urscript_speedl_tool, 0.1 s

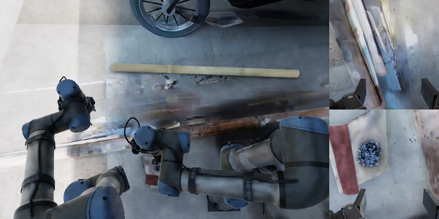R 15 1001 195, 20 98 1, 14 -4 99, 72. L -338 995 369, 0 100 0, 11 0 99, 71. Camera 1254, 3 92 39, 100 -3 0

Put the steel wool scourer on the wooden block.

halt
